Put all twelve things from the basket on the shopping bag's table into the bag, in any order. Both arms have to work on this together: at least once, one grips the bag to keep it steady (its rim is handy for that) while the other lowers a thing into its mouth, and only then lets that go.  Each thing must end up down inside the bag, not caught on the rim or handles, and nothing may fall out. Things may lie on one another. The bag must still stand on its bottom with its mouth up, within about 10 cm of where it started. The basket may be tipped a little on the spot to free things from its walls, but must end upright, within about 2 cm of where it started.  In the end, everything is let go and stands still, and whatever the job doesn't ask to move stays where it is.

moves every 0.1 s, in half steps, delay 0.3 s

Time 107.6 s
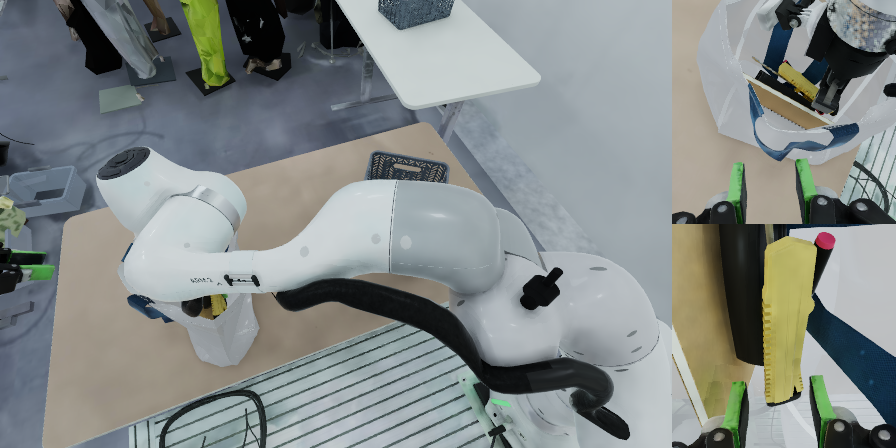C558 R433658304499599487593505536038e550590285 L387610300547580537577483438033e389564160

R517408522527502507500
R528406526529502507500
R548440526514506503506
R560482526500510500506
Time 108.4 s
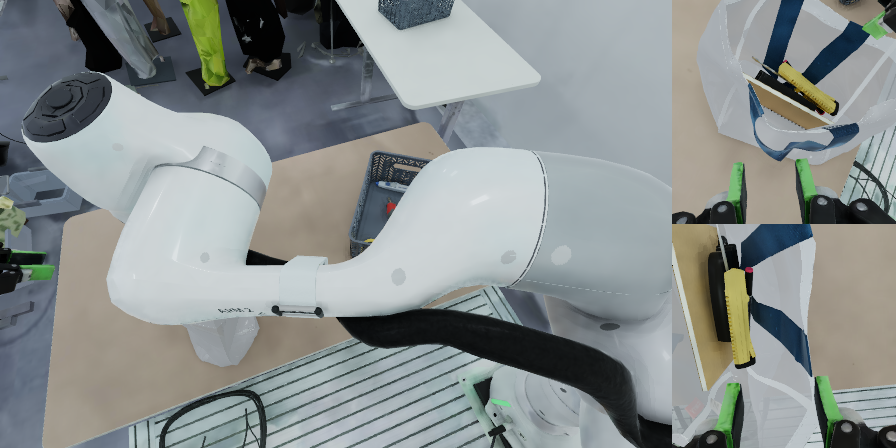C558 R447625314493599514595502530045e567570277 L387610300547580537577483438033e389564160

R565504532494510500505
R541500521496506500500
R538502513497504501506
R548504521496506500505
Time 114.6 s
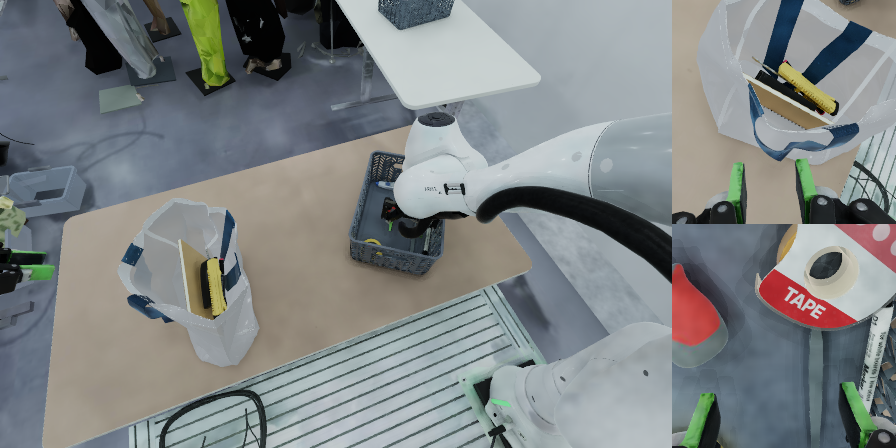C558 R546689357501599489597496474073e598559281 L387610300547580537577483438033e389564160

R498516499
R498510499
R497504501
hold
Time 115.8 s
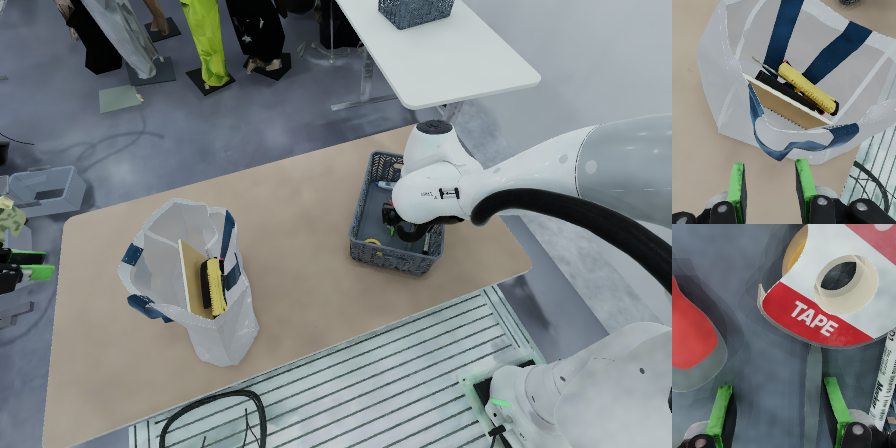C558 R545692358500599489597497474053e597559282 L387610300547580537577483438033e389564160

R500496500500500500472
R500498500500500500480
R502500501500500500488
hold
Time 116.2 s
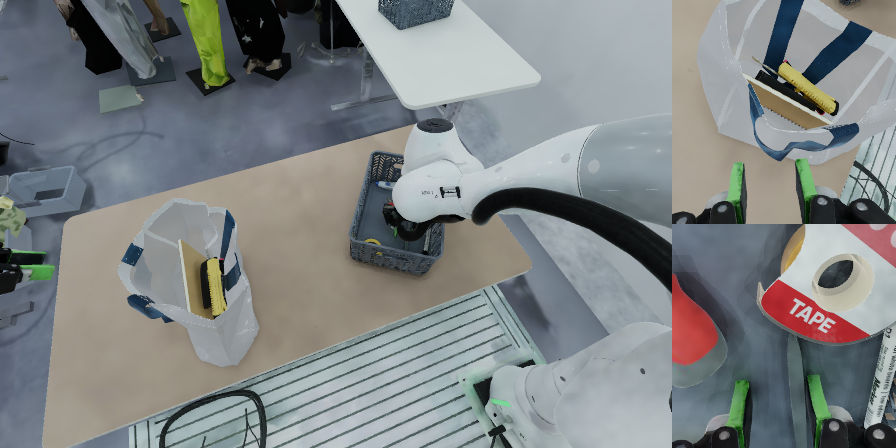C558 R545691358500599489596497474025e598559282 L387610300547580537577483438033e389564160

hold
hold
hold
hold
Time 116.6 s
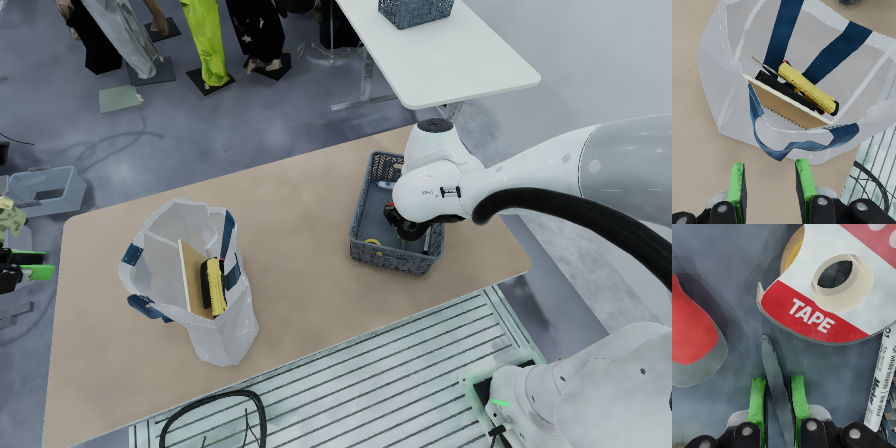C558 R545691358500599489596497474013e598559282 L387610300547580537577483438033e389564160

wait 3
R500500500500500500487
R500500500500500500487
R500500500500500500488
R499500497500500500491
R499500497500500500491
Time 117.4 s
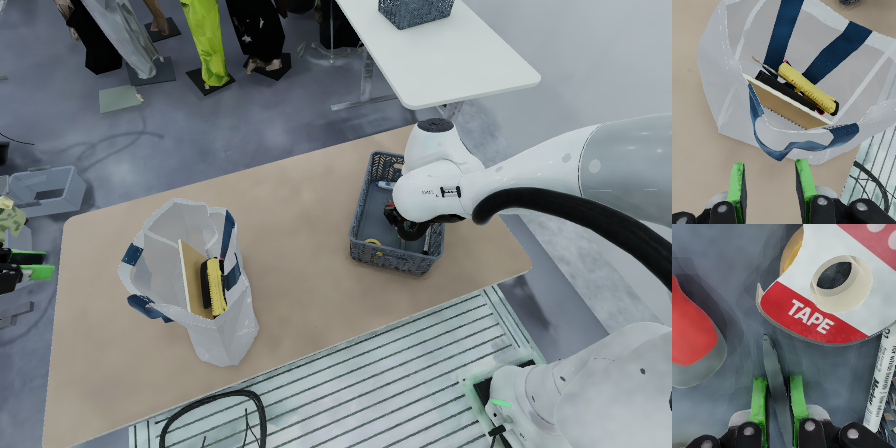C558 R545691358500599489596497474009e598559282 L387610300547580537577483438033e389564160

R498500499500500500491
hold
hold
hold
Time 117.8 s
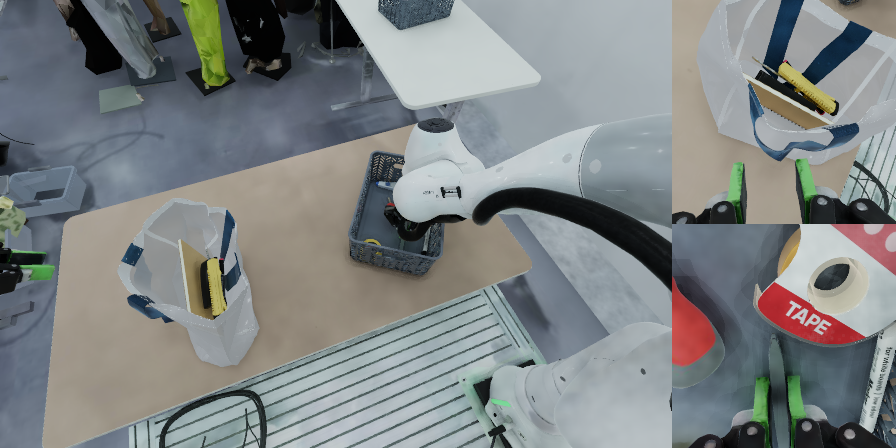C558 R545691357500599489596497474009e599559281 L387610300547580537577483438033e389564160

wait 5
R501468503
R501436503
R503398503
R506390502
R492392499
R481394494
R458400485507490499491
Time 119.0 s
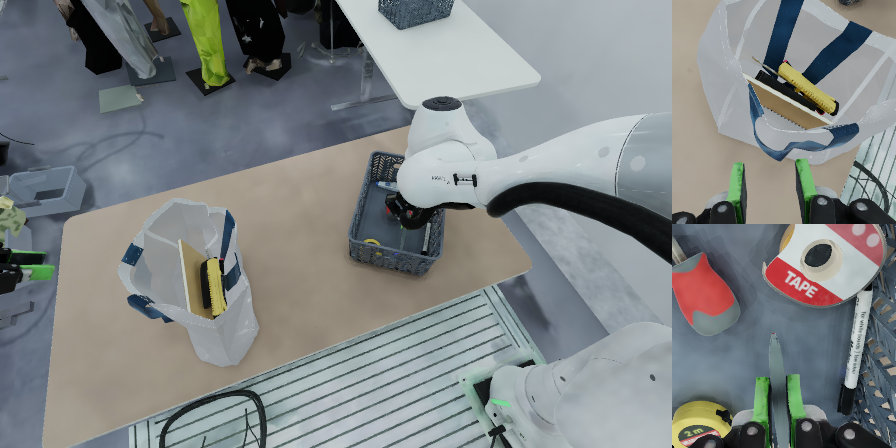C558 R545673359499599490596498474009e602557275 L387610300547580537577483438033e389564160

R448406479513482501491
R437418470513480501491
R436424472513482501491
R431426474513482499491
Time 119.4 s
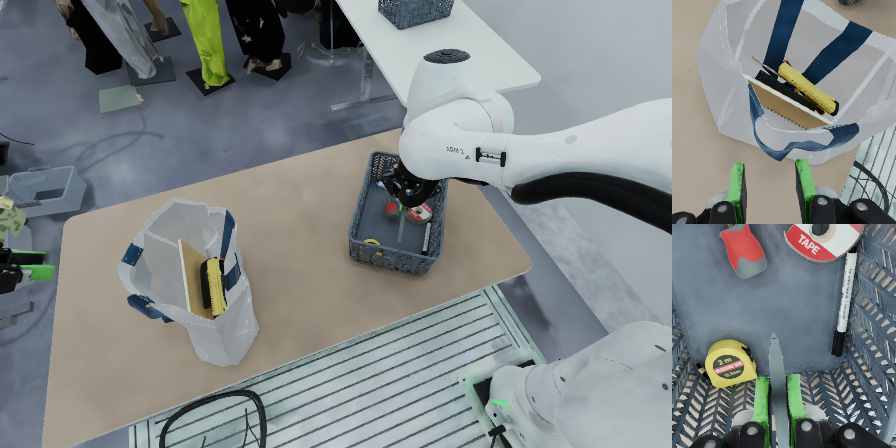C558 R536652356499600495598500481009e605555269 L387610300547580537577483438033e389564160

R428426469513482501491
R428426469513482501491
R427430473513482501491
R435448474511486500491
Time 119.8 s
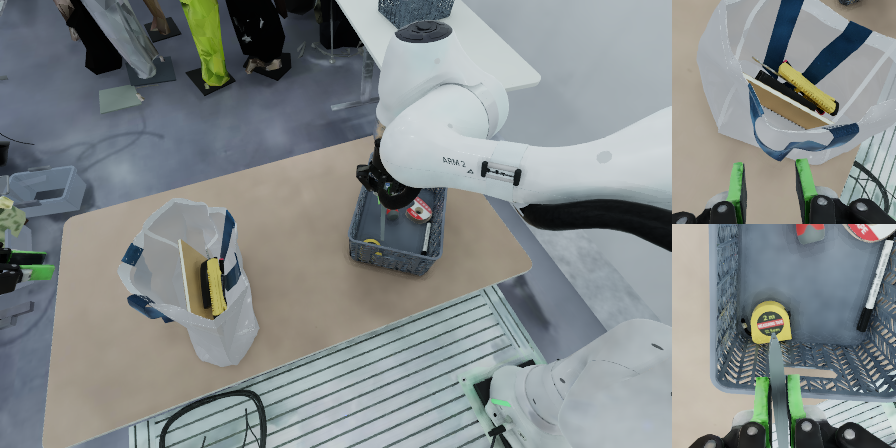C558 R520636350498600504600502495009e606555265 L387610300547580537577483438033e389564160

R444462479509488499491
R450468484509488499491
R468478489504492500491
R465482486504494500491
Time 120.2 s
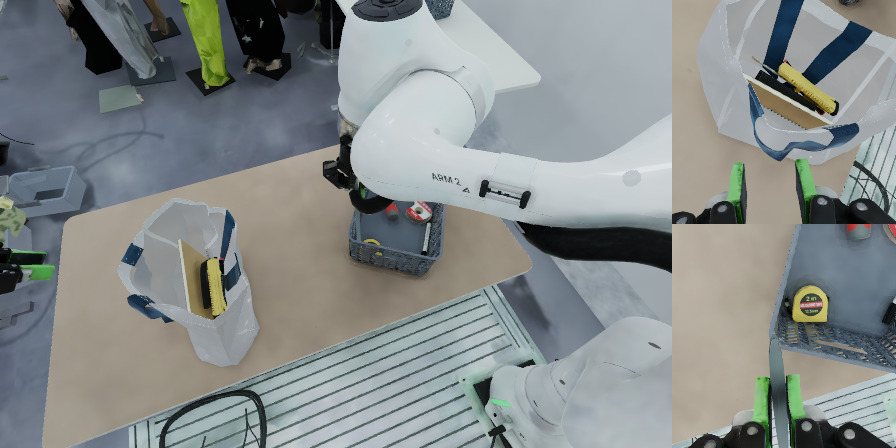C558 R506624344496599512600503507009e603555264 L387610300547580537577483438033e389564160

R454482486507492499491
R434474476509490499491
R462484487504494500491
R464490492503494499491
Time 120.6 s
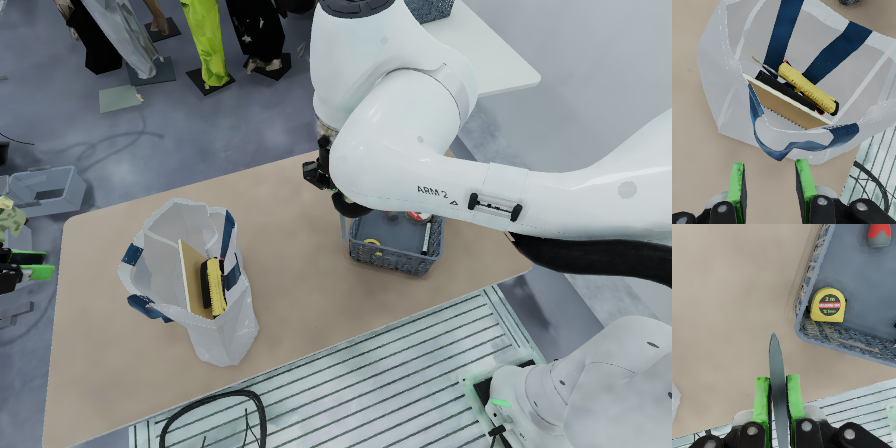C558 R496619340495598517599503514009e600556266 L387610300547580537577483438033e389564160

R452490485504492500491
R431486472506490500491
R463492485504496500491
R465496490504496500491
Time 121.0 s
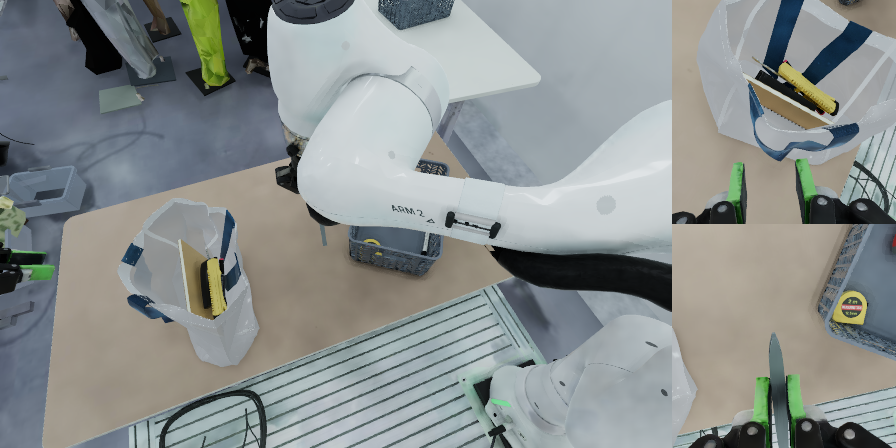C558 R485616336493598520598503520009e596557268 L387610300547580537577483438033e389564160

R450498484506492500491
R429498474506490500491
R458498487504496500491
R463496491504496500491
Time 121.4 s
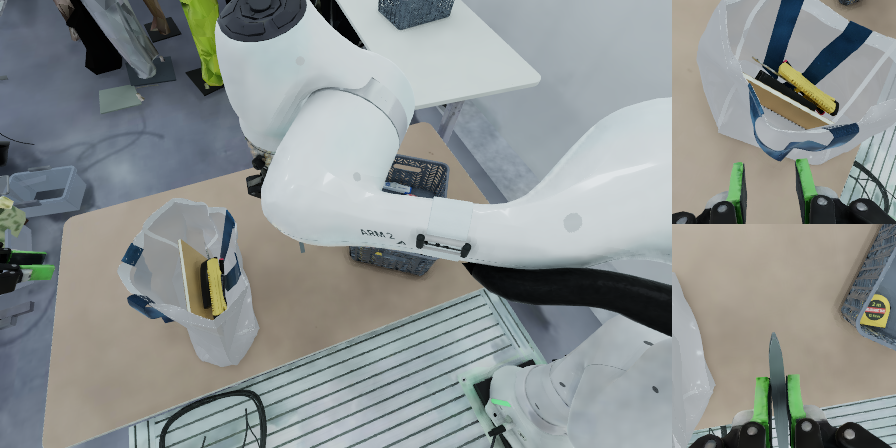C558 R475615332491597523597503525009e590558271 L387610300547580537577483438033e389564160

R451496482507492499491
R431500472507490499491
R460500488
R464494494504496500491
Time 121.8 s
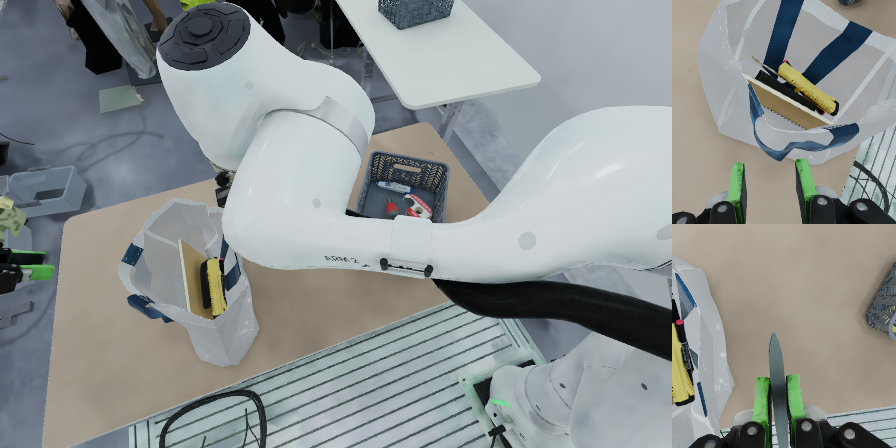C558 R466615329490596526596502529009e584560273 L387610300547580537577483438033e389564160

R451492482506492500491
R432500471506492500491
R458502487
R460498493504494500491
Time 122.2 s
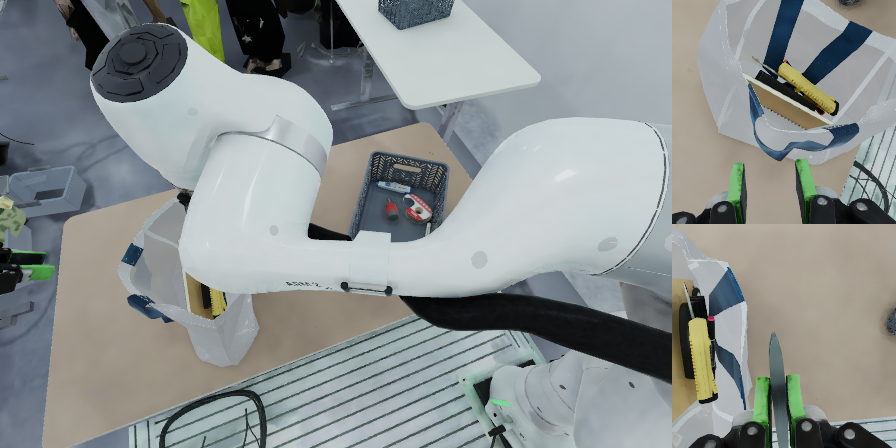C558 R455615325489595529594501534009e577564275 L387610300547580537577483438033e389564160

R448498484506490500491
R431504472509490499491
R461504489504496500491
R478522500499498497491
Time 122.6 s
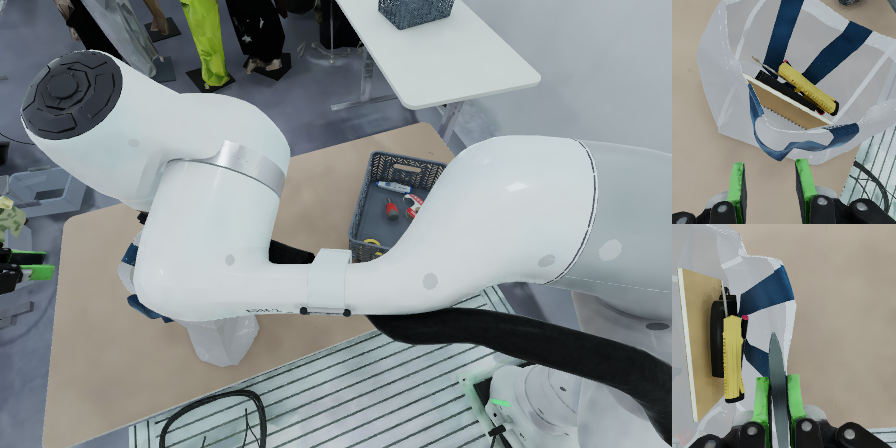C558 R442616319486594532591500540009e567570276 L387610300547580537577483438033e389564160

R482546501
R468566494495498496491
R475566497494498498491
R490560504494500498491
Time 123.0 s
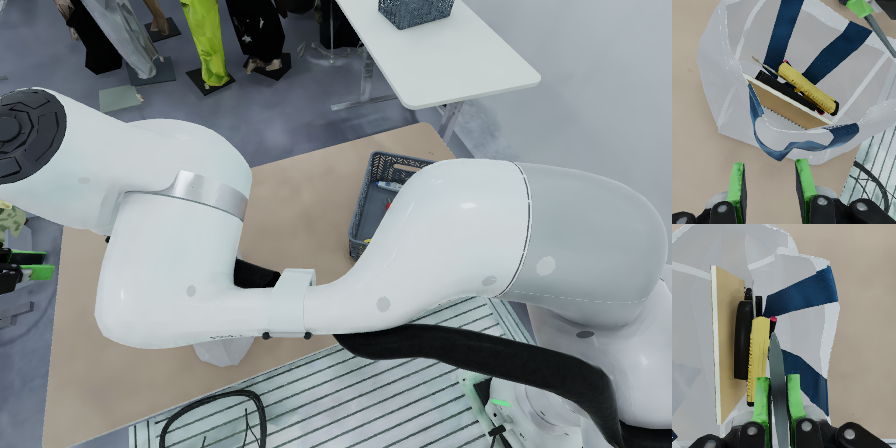C558 R435622317487594532590499543009e560576277 L387610300547580537577483438033e389564160

R496564505494500498491
R497544503
R495542502494500498491
R497550503493500495491
